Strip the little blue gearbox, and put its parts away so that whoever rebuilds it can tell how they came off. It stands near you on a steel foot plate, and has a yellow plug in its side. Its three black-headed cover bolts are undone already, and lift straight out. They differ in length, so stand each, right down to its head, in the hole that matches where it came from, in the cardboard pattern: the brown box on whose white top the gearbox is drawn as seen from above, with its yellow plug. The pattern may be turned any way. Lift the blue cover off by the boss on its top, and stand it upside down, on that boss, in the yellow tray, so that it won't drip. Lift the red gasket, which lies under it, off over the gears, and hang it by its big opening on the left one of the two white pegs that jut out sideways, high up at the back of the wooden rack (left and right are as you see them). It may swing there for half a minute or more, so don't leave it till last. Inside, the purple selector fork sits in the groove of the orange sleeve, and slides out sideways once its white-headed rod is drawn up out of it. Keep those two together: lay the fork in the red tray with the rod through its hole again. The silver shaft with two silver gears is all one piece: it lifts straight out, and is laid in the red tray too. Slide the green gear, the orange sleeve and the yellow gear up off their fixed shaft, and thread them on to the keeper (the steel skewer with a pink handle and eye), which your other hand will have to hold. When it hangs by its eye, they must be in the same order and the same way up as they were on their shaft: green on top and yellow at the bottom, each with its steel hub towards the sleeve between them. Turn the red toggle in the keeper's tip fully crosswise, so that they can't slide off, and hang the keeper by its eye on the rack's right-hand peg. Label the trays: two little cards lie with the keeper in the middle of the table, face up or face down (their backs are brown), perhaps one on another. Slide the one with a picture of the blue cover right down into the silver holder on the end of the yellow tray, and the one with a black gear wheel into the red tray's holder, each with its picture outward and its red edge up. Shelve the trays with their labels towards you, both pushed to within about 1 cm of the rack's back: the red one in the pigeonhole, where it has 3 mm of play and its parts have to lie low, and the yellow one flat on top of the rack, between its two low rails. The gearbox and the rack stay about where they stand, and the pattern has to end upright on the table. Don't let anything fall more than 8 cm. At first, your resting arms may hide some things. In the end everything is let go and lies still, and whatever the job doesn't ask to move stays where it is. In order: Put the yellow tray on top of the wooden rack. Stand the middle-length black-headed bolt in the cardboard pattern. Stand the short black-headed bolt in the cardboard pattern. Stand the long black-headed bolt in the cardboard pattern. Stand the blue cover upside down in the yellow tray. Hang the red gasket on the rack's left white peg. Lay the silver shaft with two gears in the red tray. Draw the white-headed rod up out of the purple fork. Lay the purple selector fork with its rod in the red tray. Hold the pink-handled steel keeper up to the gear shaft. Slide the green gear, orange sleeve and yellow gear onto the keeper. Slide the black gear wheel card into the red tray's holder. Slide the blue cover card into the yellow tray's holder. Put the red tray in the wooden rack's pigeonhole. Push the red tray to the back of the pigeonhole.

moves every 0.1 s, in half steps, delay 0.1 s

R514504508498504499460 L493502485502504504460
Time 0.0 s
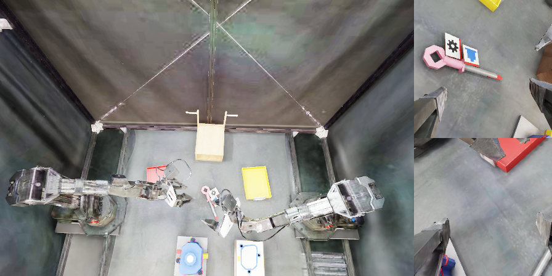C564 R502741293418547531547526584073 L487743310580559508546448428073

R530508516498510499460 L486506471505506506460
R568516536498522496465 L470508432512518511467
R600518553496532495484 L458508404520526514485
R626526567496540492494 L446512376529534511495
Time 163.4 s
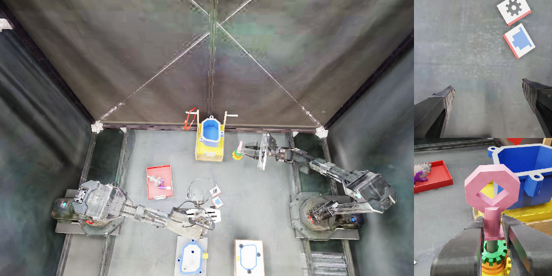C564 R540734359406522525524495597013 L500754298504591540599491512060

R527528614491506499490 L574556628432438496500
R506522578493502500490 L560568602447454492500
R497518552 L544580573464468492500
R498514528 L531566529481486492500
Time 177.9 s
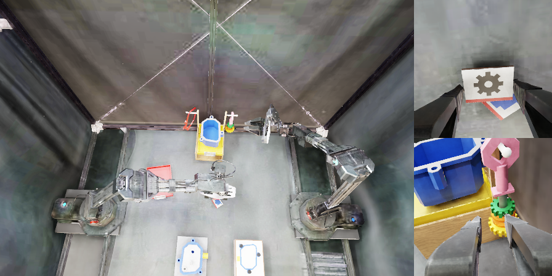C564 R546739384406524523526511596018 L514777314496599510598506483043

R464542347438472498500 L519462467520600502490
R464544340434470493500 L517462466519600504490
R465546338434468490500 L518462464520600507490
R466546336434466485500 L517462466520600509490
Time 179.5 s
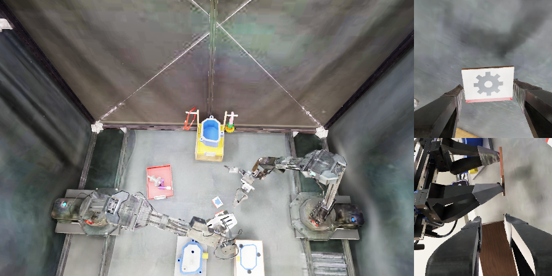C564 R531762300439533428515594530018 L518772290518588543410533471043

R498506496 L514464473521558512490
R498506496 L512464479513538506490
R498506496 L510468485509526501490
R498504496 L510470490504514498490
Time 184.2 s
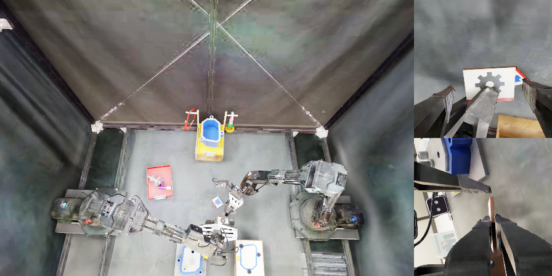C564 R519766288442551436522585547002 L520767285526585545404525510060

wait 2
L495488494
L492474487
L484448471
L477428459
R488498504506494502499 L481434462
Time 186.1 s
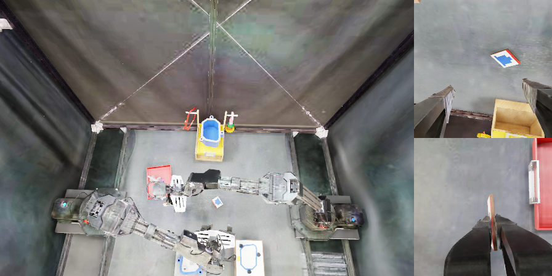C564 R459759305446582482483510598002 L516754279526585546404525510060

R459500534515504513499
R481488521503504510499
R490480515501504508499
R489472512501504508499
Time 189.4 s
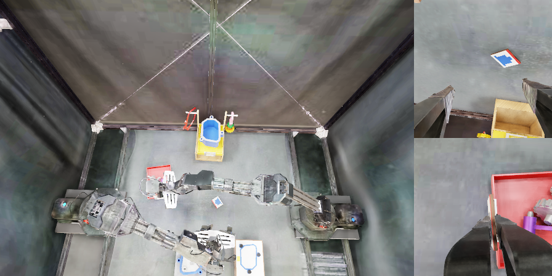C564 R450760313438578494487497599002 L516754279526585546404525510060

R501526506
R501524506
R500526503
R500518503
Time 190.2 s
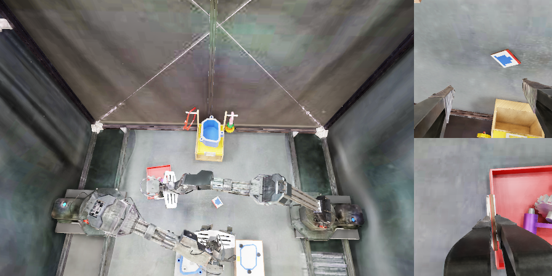C564 R450764313440579494488498599002 L516754279526585546404525510060

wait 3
R500502500
R500506500
R500508500
R500512500
R501512498
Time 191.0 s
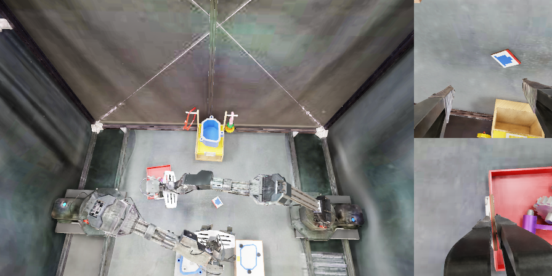C564 R450764314439579495488497599002 L516754279526585546404525510060

R501510498
R503512500
R504514498
R506518499
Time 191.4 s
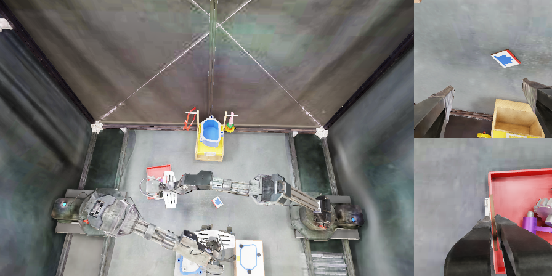C564 R449764314438579495488497599002 L516754279526585546404525510060

R506520499
R507522497
R507520497
R507522497
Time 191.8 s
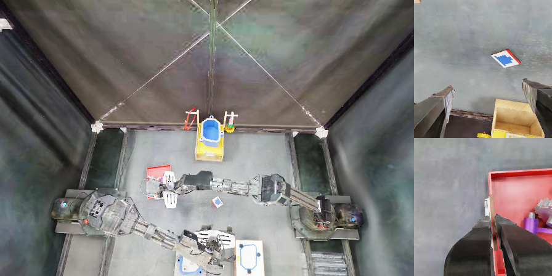C564 R449765314438578495488497599002 L516754279526585546404525510060

R507524497
R507526497
R507530497
R507522497
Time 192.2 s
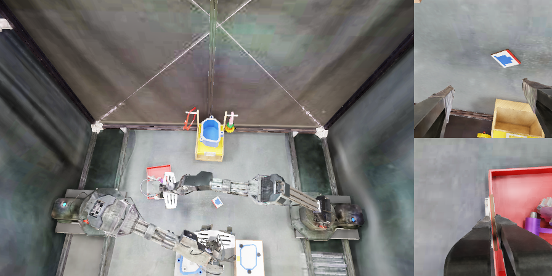C564 R449767314438578495488497599002 L516754279526585546404525510060

R507524497
R507524497
R508526499
R508520499
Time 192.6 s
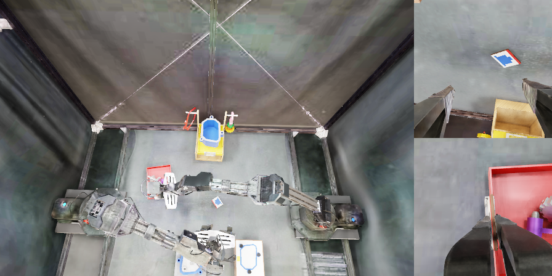C564 R449770314438578495488497599002 L516754279526585546404525510060

R508514496
R507512497
R508514496
R507512497
R505508496
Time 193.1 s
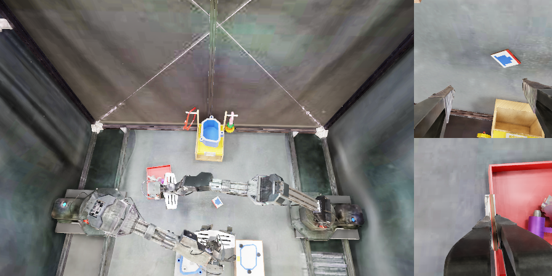C564 R449771314439579495488497599002 L516754279526585546404525510060

R504506498
R503506500
hold
hold
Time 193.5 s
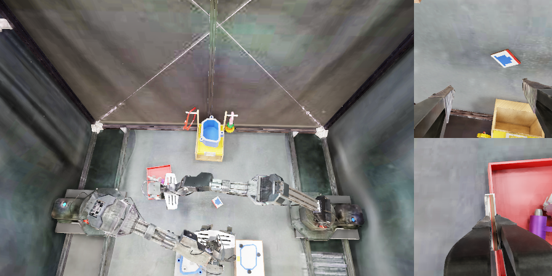C564 R450772314439579494488497599002 L516754279526585546404525510060

hold
R500500497502500501514
R500500500502500501510
R500498500500500500506
R498494499
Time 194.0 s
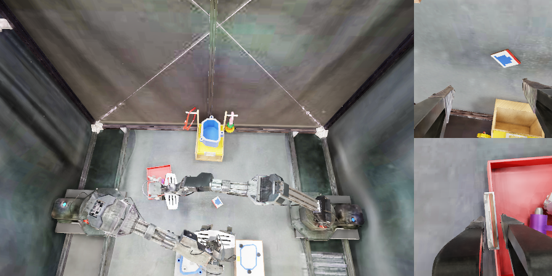C564 R450773314439579495488497599012 L516754279526585546404525510060

R498496499
R497492500
R504480501
R510466500
R532438500
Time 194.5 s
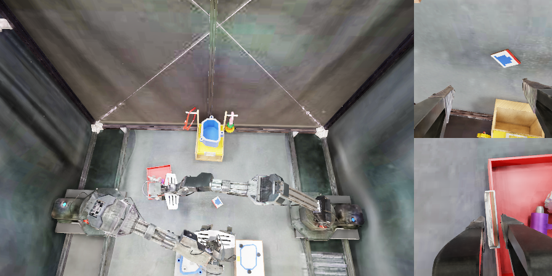C564 R451773314440580495488497599012 L516754279526585546404525510060

R550412501500502500500
R591406496498502489500
R627416494497502480500
R649426493496504478500
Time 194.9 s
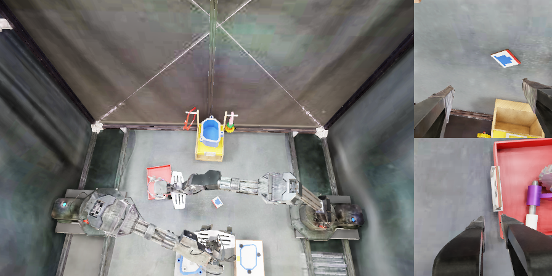C564 R462761312444583494487499599012 L516754279526585546404525510060

R656432495496504478500
R657434493497504480500
R657440489497504480500
R657442489496506485500
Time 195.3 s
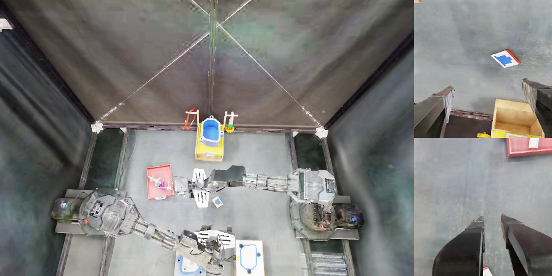C564 R489749310454589493488502599012 L516754279526585546404525510060

R657444486496506485500
R657448489498508489500
R656452490500508490500
R656454488499508494500 L500500503497492498500
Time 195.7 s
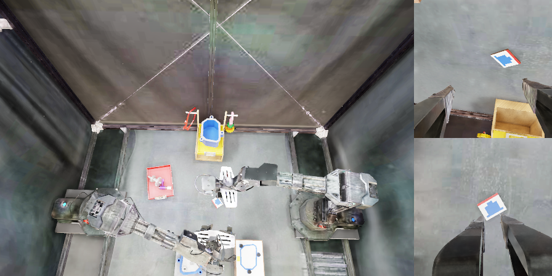C564 R516736307460591493491503600012 L516754279526585546404525510060

R656456488500508497500 L500504507492486497500
R650460489502510501500 L501508520484466491500
R646462491504510505500 L504508530478450487500
R623474492504510508500 L505512545470432484500
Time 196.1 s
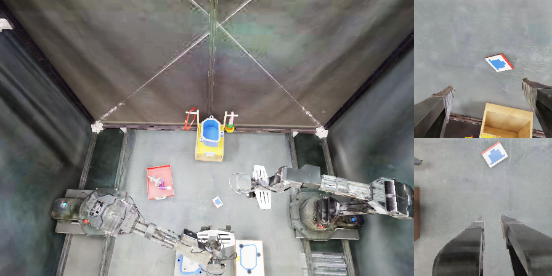C564 R542725305456590496495502600012 L515755279524587544404528497060

R602482494503510507500 L504518550466420483500
R568496497500508503500 L505522552466414483500
R544506500500506500500 L503528551466412486500
R520514502499504494500 L503534548468412490500
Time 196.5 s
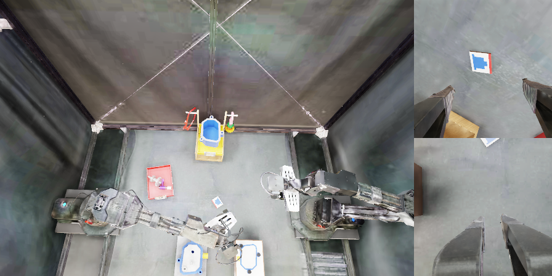C564 R559718303448585501499498600012 L515755286515592535422533446060

R508520503497504493500 L504532547468412490500
R499522504497504490500 L503534548470412491500
R497522505497502490500 L504532547471412492500
R497522505497502490500 L504534547472410495500
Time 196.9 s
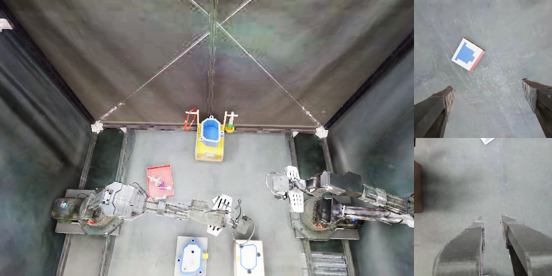C564 R562717303447585502500497600012 L516758294507597523467524409060

R498522503497502490500 L504532547472410498500
R498518503497502493500 L504530547474410499500
R498510503 L504532550473410500500
R499508502 L503554541477426501500
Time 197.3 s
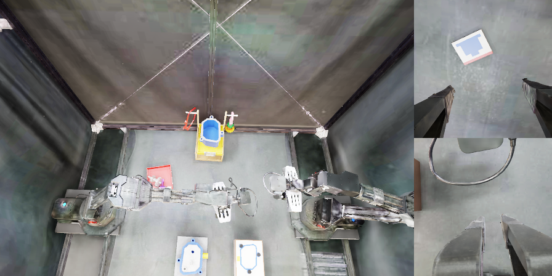C564 R561720304450586502500498600012 L516760302500600509523509403060

L505576535482440502500
L502576518489466505500
L497570508495486507500
L496548499498498506500
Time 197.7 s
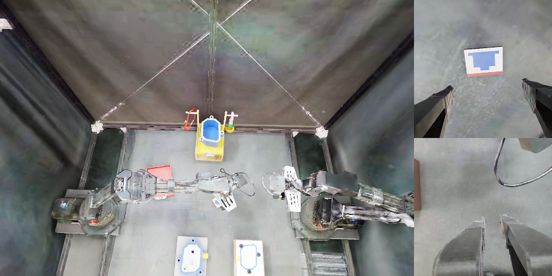C564 R561720304450587502501499600012 L517768308500600500553500415060

L494534501
L493528503
L494524501
L496522502
L494522501
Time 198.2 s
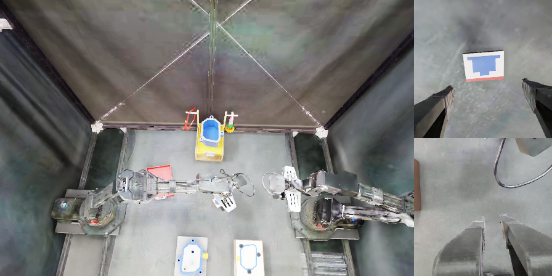C564 R561720304450587502501499600012 L517771307499600500553500415060

L496518502
L497512500
L500506500
L497504500
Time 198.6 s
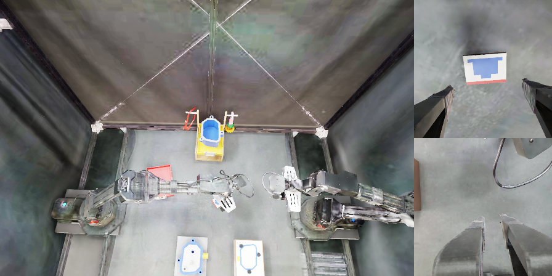C564 R561720304450587502501499600012 L517773307497600500553501415060

hold
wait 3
L500516500
L502534501
L500544500
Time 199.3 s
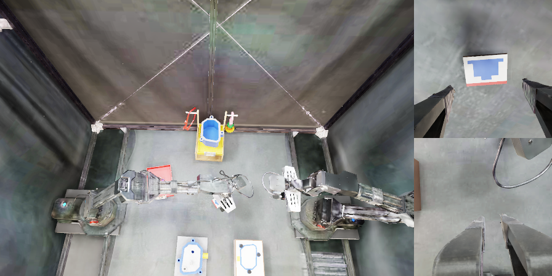C564 R561720304450587502501499600012 L517775307497600500553501415060

L500544500
L500528500
L499514502
hold
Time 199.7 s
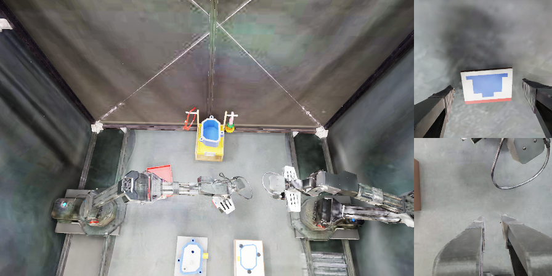C564 R561720304450587502501499600012 L517781307497600500553501415060

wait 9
L497504500
L499504502
L502504501
L499504502
L499506502
L499506502501498498468
L499506502501498498468
L501504498498498499480
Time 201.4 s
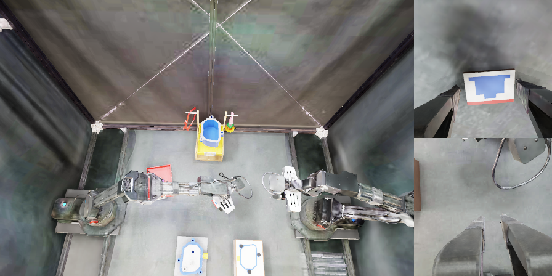C564 R561720304450587502501499600012 L517781308498600500553501416046

L501504496498500499486
L501506496500500500486
L501506496500500500486
L501504496
L498506496
L499506494
L500506497
L500500500
L500500500
L500498500
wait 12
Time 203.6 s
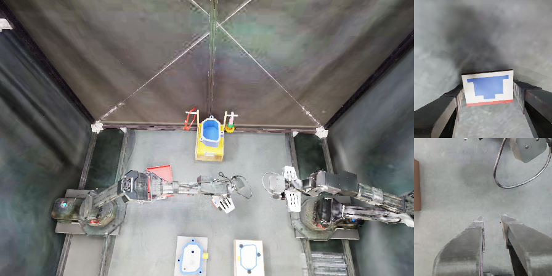C564 R561720304450587502501499600012 L516781308497600500554501416043

hold
L503496500
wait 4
L501482498
L503468500
L504452491507524497490
L507440483513548495490
L511442466521574495490
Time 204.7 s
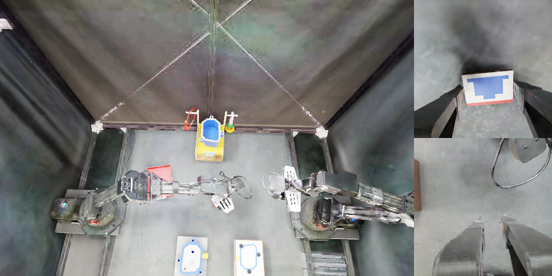C564 R561720304450587502501499600012 L516779308496600502547504412043

L514450459525588496490
L514460456527592497490
L510466458527592500490
R494510498493500495506 L508470461529592504490
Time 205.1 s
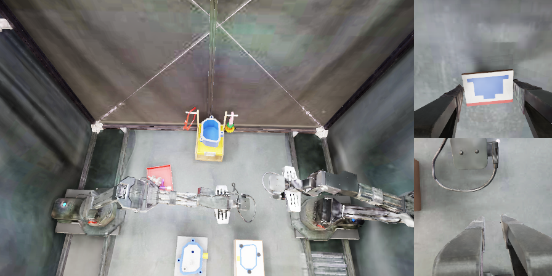C564 R561720304450587502501499600012 L518774301501599516495516401043

R487518501487500494506 L505472462530592506490
R471542499468500487500 L506472460530592509490
R458560500451502483500 L507472463532590510490
R442578498430506485500 L507470463532588513490
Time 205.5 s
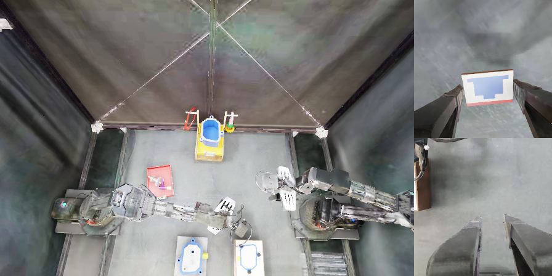C564 R558726303456589490501512599017 L518772295509595530440529425043

R432586496418508488500 L505472462534588514490
R429588494409512497500 L504472463534582514490
R428588491407518503500 L505472465531578515490
R430584492414524508500 L504474471528562512490
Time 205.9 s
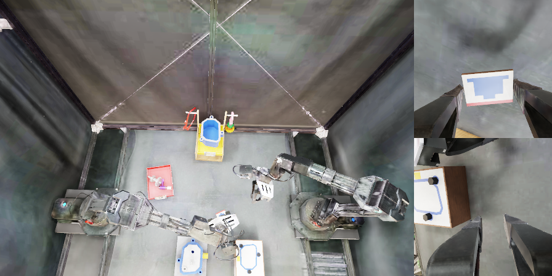C564 R546743302462577449507558581017 L519770289518590541408530475043

R433580491419528511500 L502476477522550511490
R443566494435530513500 L499480484515534506490
R451554497448530512500 L498482489510524503490
R465534497466522510500 L498484496506512502490
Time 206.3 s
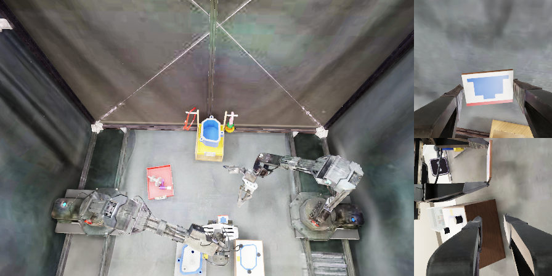C564 R535759300449546428515588545017 L520769286525586545403525506043

R476520495477514508500 L496486495503506500490
R489504495488508506500 L498486496
R498494496495502507500 L497486498
R502488497498500506500 L497486498
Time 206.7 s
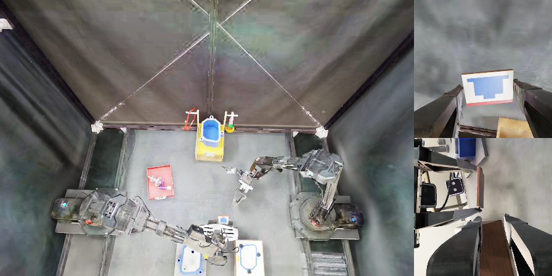C564 R530764300441535427517593532017 L520769285526585546403524510043

R503488495 L497486498
R503488495 L497488498
R503488495 L497492498
R502488497
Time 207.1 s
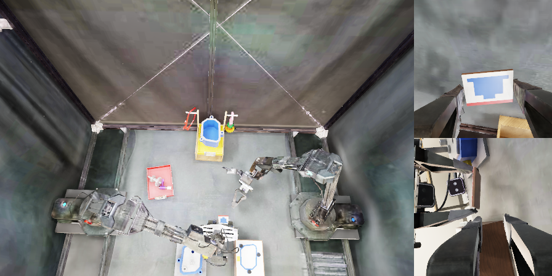C564 R531764300441534427516594531017 L520767285527585545404525510043

R500488500
R500492500
R502496501
hold
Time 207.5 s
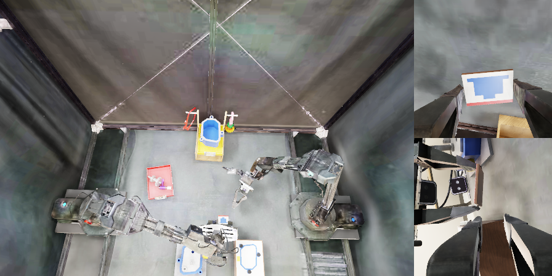C564 R531763299441533427515594531017 L520767285527585546404525510043

hold
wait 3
R490500490506500495500
R481498482510498493500
R463500462519498487500
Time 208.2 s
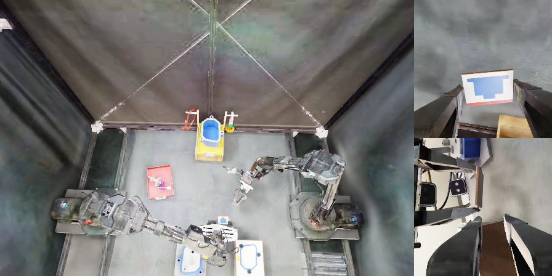C564 R530763300440535428516593533017 L520767285527585546404525510043

R448500446524496483500
R445504446521496488500
R450512453513496495500
R461514468508498499500
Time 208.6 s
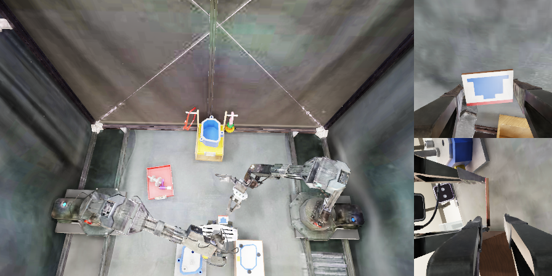C564 R524763291445548432523587544017 L520767285527585546404525510043

R471516479
R479512488
R486508495
R490504497
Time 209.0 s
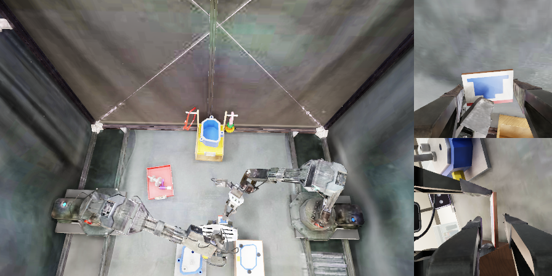C564 R520765288446550433523586546017 L520767285527585546404525510043

R491504499
R492504497
R492504497
R494504498
R495502497
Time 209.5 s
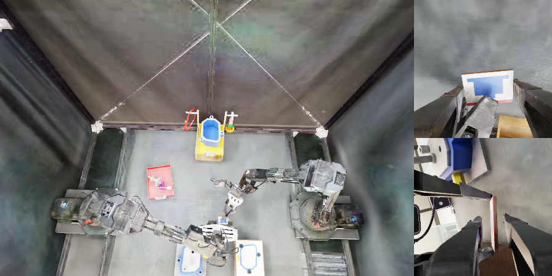C564 R519765288446550433523586546017 L520767285527585546404525510043

hold
hold
hold
R500500500498502499483
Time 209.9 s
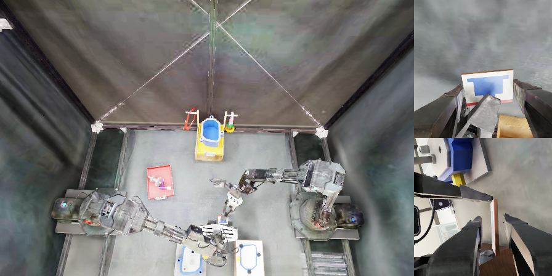C564 R519766287446550433523586546017 L520767285527585546404525510043

R500500500500500500483
R500500500500500500495
hold
hold
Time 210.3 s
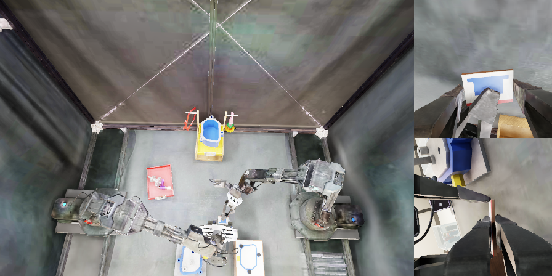C564 R519766288446551433523586546002 L520766285527585545404525510043

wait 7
L500502500500500500518
L500502500500500500518
L500502500500500500514
hold
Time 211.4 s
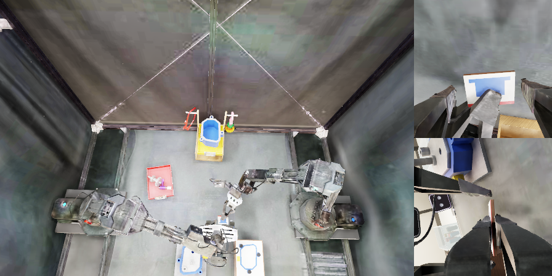C564 R519766288446550433523586545002 L520766285527585545404525510059

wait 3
L493488493
L489474485
L463444479496484495500
L441414468494470488500
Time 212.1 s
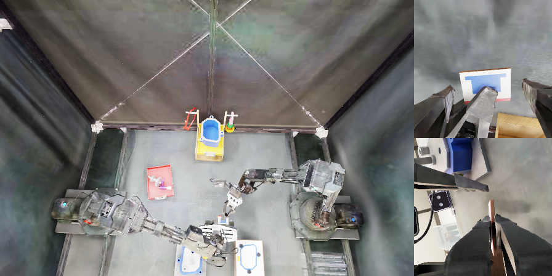C564 R519766287446550433523586546002 L518765284526585546403524508060

R498492516508498503499 L421432491492446477500
R495484531513498506499 L409464514491428471500
R485460573532496513499 L409488536491420467500
R479444610549494517499 L407498545493418465500
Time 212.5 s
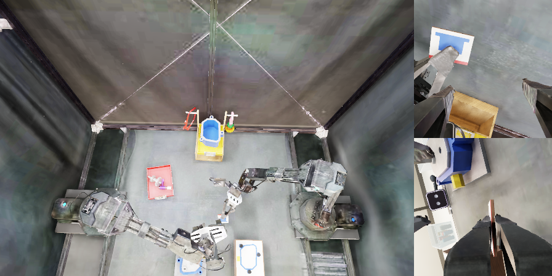C564 R518764290446553434520584551002 L505756283521584551412538473060

R472428637563494518499 L409498546495420462460
R470422650572496516499 L408500547498420462461
R470418653576496514499 L409502549499422460473
R471416656576498510499 L409504549502422460492
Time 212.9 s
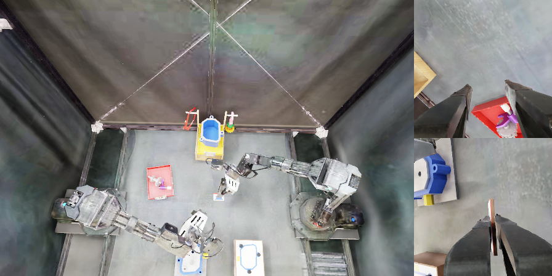C564 R514752313443568454507560580002 L490756291513581557449555434026

R470412657576500507499 L409504549504422456500
R468412659576502507499 L409506549506424457500
R474434648567504506499 L408506550508424454500
R477458636555506505499 L408506550509426453500
